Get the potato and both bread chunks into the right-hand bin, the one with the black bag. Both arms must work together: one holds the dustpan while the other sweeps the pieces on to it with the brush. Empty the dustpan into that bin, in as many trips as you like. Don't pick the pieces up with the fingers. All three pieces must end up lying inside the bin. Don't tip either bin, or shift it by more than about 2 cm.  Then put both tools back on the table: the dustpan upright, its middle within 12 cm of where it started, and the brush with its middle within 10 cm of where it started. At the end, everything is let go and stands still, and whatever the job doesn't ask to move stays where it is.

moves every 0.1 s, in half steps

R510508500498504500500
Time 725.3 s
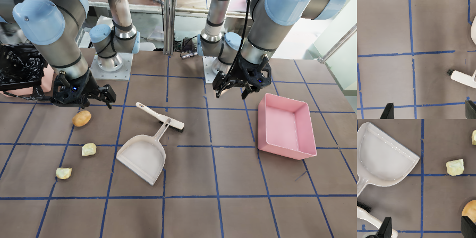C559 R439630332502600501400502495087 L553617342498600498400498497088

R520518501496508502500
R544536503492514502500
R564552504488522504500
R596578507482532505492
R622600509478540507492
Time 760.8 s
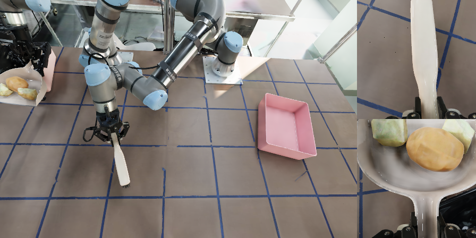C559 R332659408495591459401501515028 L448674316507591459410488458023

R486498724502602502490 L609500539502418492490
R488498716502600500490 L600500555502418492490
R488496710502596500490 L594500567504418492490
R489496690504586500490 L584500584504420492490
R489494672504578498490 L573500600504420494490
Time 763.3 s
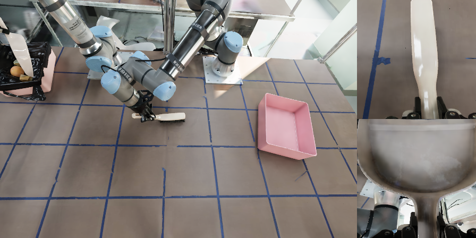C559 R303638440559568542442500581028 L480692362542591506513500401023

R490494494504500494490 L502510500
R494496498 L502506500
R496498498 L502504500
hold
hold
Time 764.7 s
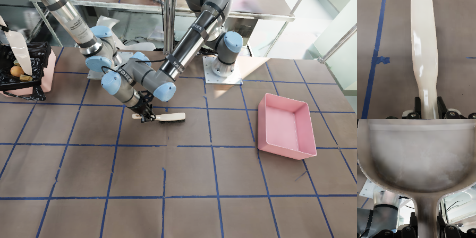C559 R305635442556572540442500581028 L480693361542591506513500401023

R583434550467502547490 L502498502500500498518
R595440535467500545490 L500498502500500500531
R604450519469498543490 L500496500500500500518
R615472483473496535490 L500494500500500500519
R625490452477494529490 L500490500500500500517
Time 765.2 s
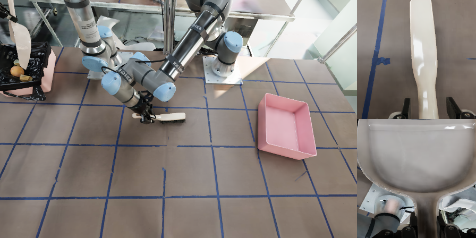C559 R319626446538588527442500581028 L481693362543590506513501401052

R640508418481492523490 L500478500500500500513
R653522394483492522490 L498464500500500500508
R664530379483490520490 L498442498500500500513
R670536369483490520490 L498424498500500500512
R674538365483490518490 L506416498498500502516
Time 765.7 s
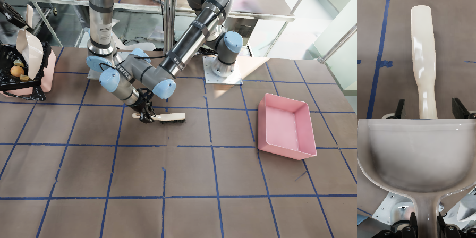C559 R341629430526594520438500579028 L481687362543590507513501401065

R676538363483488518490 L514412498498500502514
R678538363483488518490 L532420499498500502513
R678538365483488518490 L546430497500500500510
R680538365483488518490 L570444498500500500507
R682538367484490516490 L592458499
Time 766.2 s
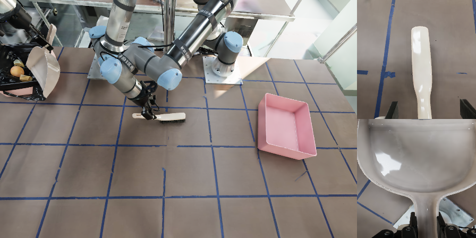C559 R367635409516598514433500575028 L486676362542590506513500401079

R684538369484490516490 L614466499
R684538371484490516490 L632472498
R688538373484488516490 L646474498
R688538377483488518490 L654474496
R692538379482488515490 L658476496
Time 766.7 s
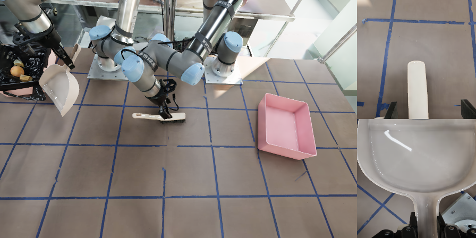C559 R394640389506600506429500571028 L505672361542590506514501401080

R693538381482488515490 L660476499
R695538386482488515490 L662476499
R697538388482488515490 L662476499
R699538392479488517490 L662476499500500500505
R701538394479488517490 L662476499500500500505
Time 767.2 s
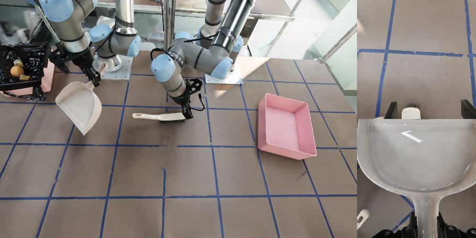C559 R422646372498600497425500566028 L529669361542590506514501401080

R703538396479488517490 L658476498500500500506
R705538400480488515490 L656476498500500500506
R705538402480488515490 L646476498
R705538402478488515490 L638478500
R703544404478488515490 L622482499
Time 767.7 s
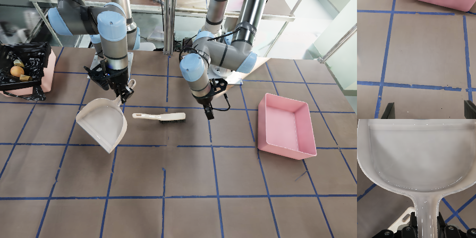C559 R452651356489598486421500561028 L552665360542590507514501401086

R701550404478486515490 L608484499
R687572409480488513490 L586486500
R672592415482488513490 L568488500
R642616428486492512490 L554490500
R618634437488492510490 L546492499
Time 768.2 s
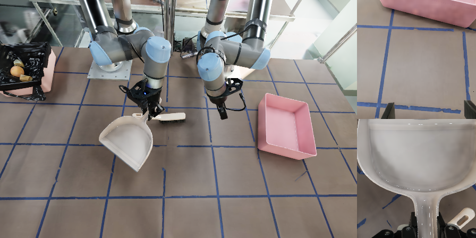C559 R479663343483596476417500556028 L565664360542590507514501401086

R589634453492494506490 L532494499
R567628462492496504490 L522496501
R547612473494498504490 L514498500
R535598481 L508498500
R522586487 L504498500
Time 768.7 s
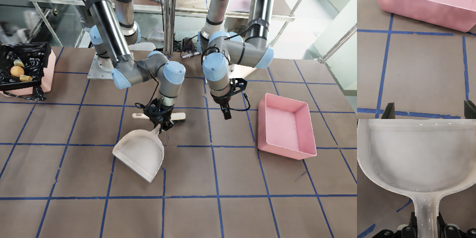C559 R489681337481594472416500554028 L568663360542590507514501401086

R514580492
R508568496
R504558498
R502540500
R500526500
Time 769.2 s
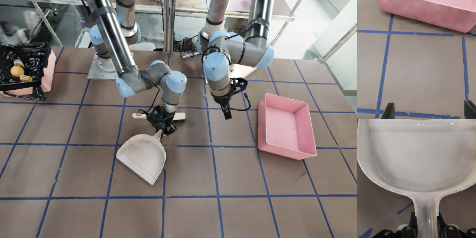C559 R490690336481594471416500554028 L568663360542590506514501401086

R500514502
R498508502
R498504502
hold
hold
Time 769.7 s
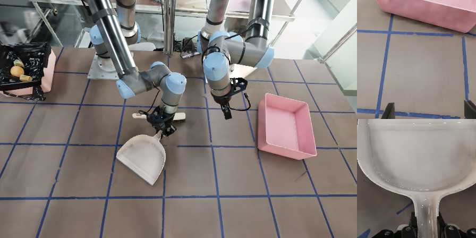C559 R490692336481594471416500554028 L568663360542590506514501401086

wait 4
R500496500
R500496498500498500514
R502494498500498500509
R502494498500498500527
R502494498500500498527
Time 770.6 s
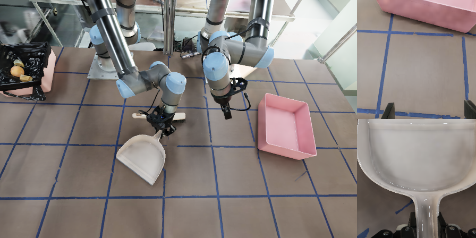C559 R490691336481594472416499554034 L568663360542590506514501401086

R502488498500500498530
R502482498500500498521
R502456498500500500519
R502432498500500500514
R502402498500500500523
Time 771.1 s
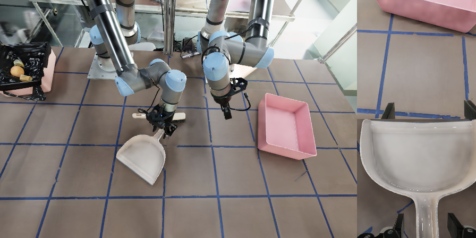C559 R490687336481594472416499554062 L568663360542590506514501401086

R502378500498500500521
R502376500498500500520
R502382500498500500518
R502406500500500500510
R502428500500500500507
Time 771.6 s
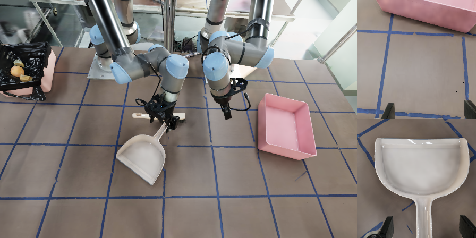C559 R490670336481594471416499554085 L568663360542590506514501401086

R502452500
R502472500
R502484500
R502492500
R502496500
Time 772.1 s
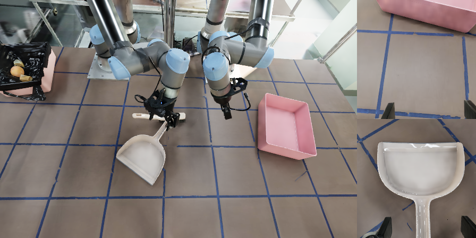C559 R490665336481594472416499554087 L568663360542590506514501401086

hold
hold
hold
hold
hold
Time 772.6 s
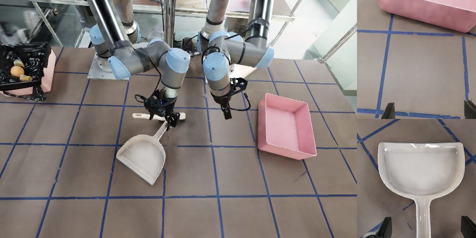C559 R490665336481594472416499554087 L568663360542590506514501401086

hold
hold
hold
hold
hold
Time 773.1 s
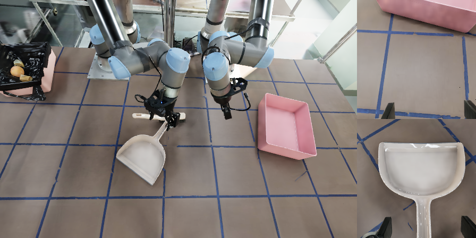C559 R490665336481594471416500554087 L568663360542590506514501401086

hold
hold
hold
hold
hold
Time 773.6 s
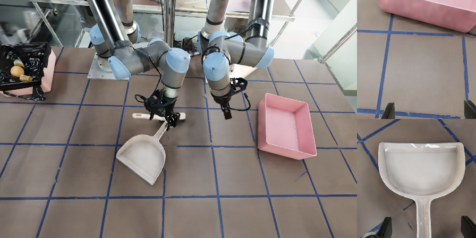C559 R490665336481594471416500554087 L568663360542590506514501401086

done
